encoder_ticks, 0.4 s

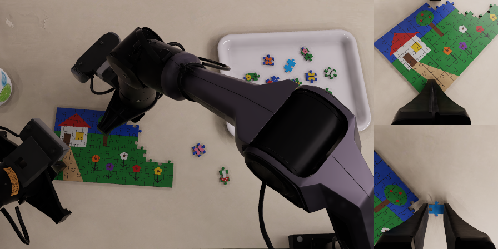R joints 52 129 -83 3 52 -3, 259 16 12, 0 0 -100, 78 -63 0, 21. L joints -50 84 -7 0 -13 0, 148 138 15, 33 -40 -85, -74 -67 3, 0. Camera -6 4 836, 28 -9 -96, 2 -100 9
2634,3516,1101,2084,2635,2009,21,1474,2999,1966,2047,1899,2047,0

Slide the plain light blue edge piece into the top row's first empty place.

2637,3516,1101,2084,2635,2009,20,1472,3008,1969,2029,1910,2059,0
